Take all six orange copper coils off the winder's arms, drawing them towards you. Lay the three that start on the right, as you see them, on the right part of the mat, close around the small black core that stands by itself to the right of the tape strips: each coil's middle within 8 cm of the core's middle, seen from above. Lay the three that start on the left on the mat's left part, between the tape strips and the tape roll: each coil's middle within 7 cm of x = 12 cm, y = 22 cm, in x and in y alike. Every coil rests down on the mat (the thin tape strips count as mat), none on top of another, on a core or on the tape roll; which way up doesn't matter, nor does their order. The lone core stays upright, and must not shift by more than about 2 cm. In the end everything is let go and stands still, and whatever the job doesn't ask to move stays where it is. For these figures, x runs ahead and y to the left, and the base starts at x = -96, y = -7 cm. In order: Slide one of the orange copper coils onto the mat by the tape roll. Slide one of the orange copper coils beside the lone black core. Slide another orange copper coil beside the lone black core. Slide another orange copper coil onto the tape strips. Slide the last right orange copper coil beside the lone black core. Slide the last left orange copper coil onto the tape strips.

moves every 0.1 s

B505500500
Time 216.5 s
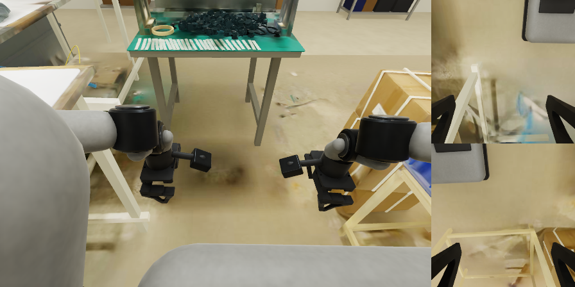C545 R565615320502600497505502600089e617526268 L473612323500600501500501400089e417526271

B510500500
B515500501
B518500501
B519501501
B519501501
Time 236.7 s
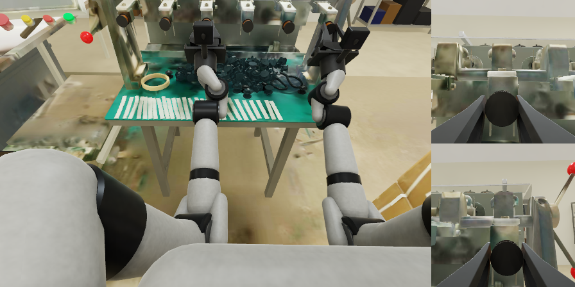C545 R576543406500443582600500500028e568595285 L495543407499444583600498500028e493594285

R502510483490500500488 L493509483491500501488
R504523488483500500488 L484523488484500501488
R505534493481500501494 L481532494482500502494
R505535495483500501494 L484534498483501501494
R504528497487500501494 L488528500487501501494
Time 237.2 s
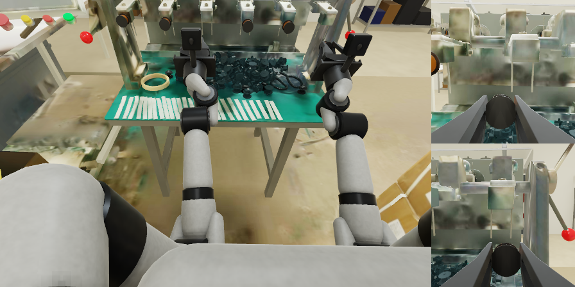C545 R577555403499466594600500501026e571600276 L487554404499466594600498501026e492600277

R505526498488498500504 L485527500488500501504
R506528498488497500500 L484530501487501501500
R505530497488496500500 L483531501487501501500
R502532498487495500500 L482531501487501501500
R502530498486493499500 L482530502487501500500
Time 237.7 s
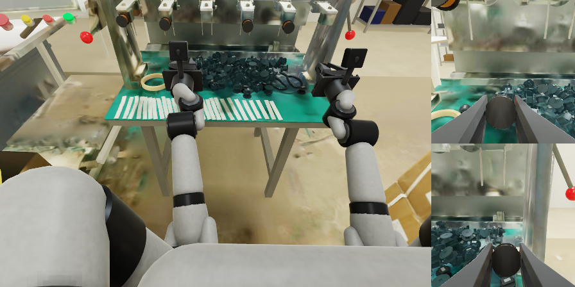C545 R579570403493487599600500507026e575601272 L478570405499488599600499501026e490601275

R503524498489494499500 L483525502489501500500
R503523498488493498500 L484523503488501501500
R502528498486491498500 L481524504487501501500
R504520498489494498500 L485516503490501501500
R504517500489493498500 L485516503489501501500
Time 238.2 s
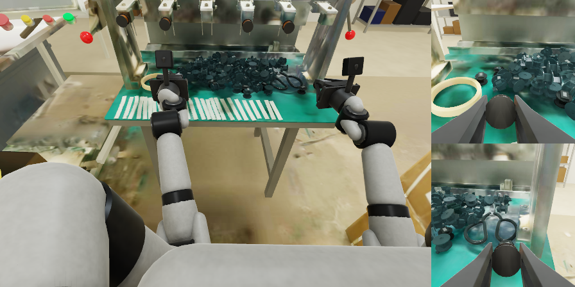C545 R581582402481507598598500519026e582598271 L469582406499509600600499501026e487601277

R502521501485490498500 L483521505485501501500
R507522502483490496500 L476522506483500501500
R505517502484491495500 L478519507483501501500
R504512503484491494500 L480512507483501501500
R503510503483491494500 L480509506482501502500
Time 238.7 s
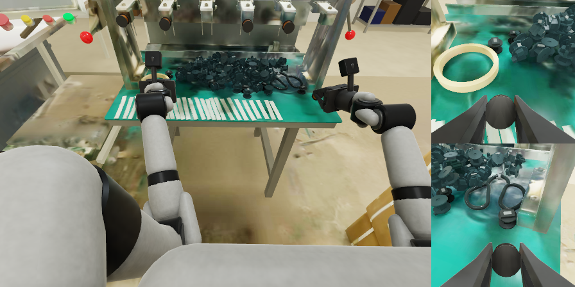C545 R583592403468536588594500534026e592589276 L459593409500538592600498501026e481596286

R501508505482492493500 L486505507482501502500
R502505506483494492500 L487504507482501502500
R501502507483496492500 L493503508481501501500
R503502507482499491500 L495502507481500501500
R502502507482500491500 L498500507481500501500
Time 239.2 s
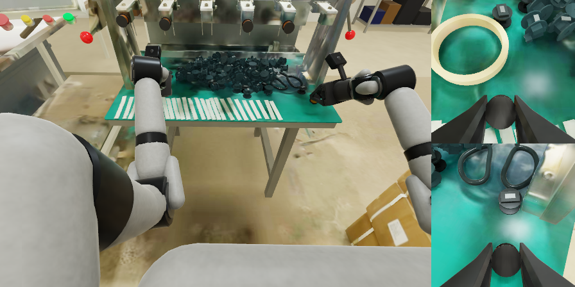C545 R583598406468566568591501541026e598573288 L456598413501567574600498500026e473583299

R502500506483500491500 L497500506481500501500
R502499503490500495500 L495497503489500502500
R501500501495500497500 L495496501495500502500
R500507499495500498500 L496504498495499501500
R500510498494500498500 L497508498494499500500
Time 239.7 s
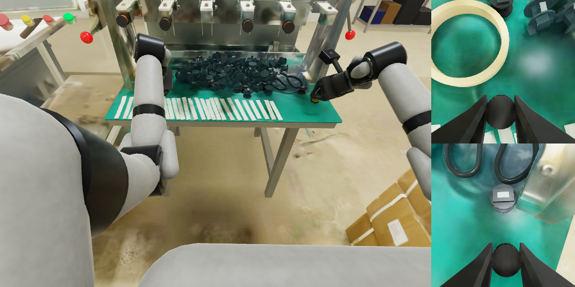C545 R584598408474577558591500541026e596562296 L456599414501578562600499500026e471571307

R497507499495500498500 L497504500495500501500
R498508499494500498500 L496504499495500501500
R498509498495500498500 L498505499495500500500
R498508497496500499500 L497504498497500500500
R498508496 L497503498
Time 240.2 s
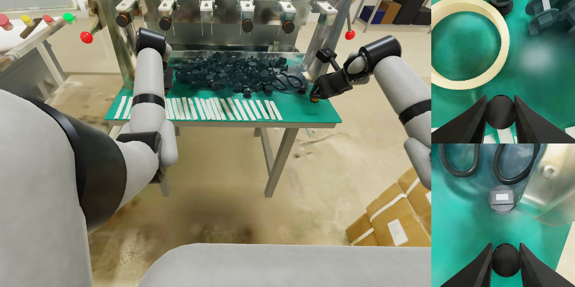C545 R584599408476580554591499541026e595559299 L456600415501581558600500500026e471567309

R498508496 L497503497
R498508496 L497503497
R498508496 L497503497
R499508496 L497504497
R499507496 L497504497
R499507496 L497504497
R498507496 L497503497
R499507496 L497503497
R499507496 L497504497
R498507496 L497504497
R499507496 L497504497
R499507496 L497503497
R499506497 L497503497
R499507497 L497504497
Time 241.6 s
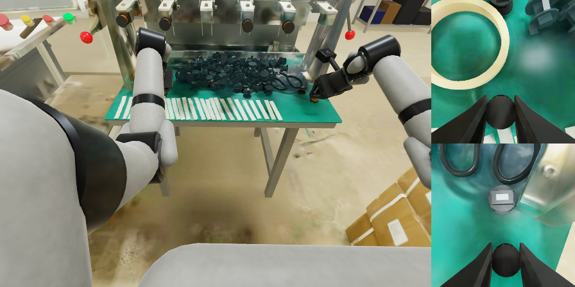C545 R584599408477581554591499541026e594558299 L456600415501581558600499499026e471567309

R499507497498500500535 L497504497498499500536
R499507497498500500535 L497504497498499500536
R500501499500500501524 L498502498499499501525
R500494501501500501506 L498500499500500501506
R499495501 L498499499
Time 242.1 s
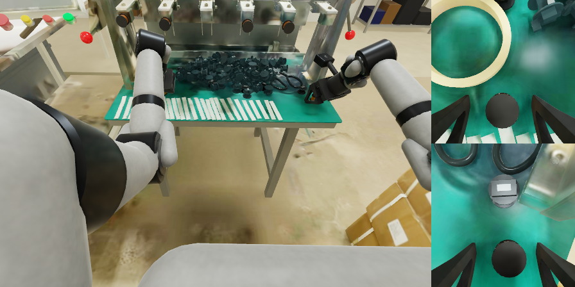C545 R584602407477582552591499541059e594560299 L456601414501582557600499500061e471568309

R499495501 L498500499
R499495501 L498498499
R499491498509500504500 L498494497508500500500
R499487495516500508500 L499491494516500500500
R505492491519501507500 L498497489519499500500
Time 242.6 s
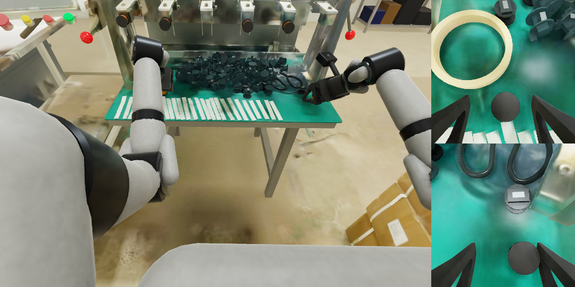C545 R582599406470573562591502542060e596568293 L455597413500572569600500500061e472577303

R509494491519501506500 L501503487518500500500
R504491491519501507500 L503499488519500500500
R503487492520502507500 L504495490520500499500
R496484494520505507500 L505492490519500499500
R486483495519506507500 L507492490518500499500
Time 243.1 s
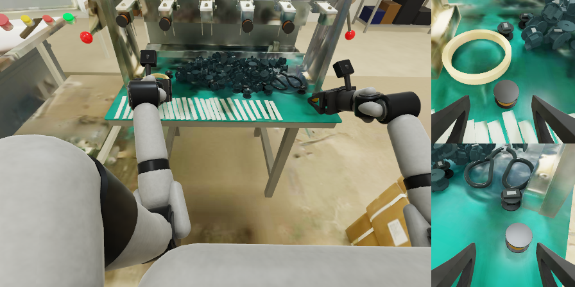C545 R582597401466546582593500538060e595586277 L455595409500545589600500500061e477594288

R477478498519507507500 L509487493518500500500
R478474500520509506500 L510484495518500499500
R479470502520511505500 L511480495517500499500
R478468502519511505500 L511476495517500499500
R476463503519511504500 L511471495518500500500
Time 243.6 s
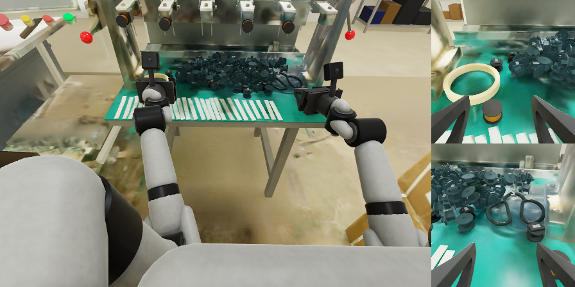C545 R569587401477516596597501523060e582598271 L460585407500515599600500500061e483601279

R478459503520512503500 L510468495518500500500
R477454503520511503500 L510465495518500499500
R478453502520511502500 L510461495518500499500
R479447502521510501500 L510456494518500499500
R479445501521509501500 L510453494519500500500
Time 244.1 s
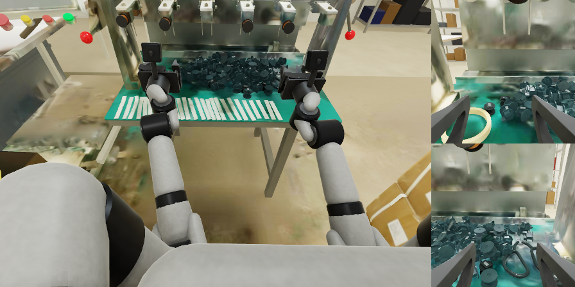C545 R556568402493484598600500507060e569601273 L464567404500483599600500500061e487601277

R482444502521508501500e468497516 L509450495520500500500
R482442502522506501500e465495518 L509451496520500499500
R487448503522503501500 L507456500520500499500e496493512
R492454504522501500500 L506461502520500499500e494491516
R499469507516501500500e483490517 L503476506513500500500
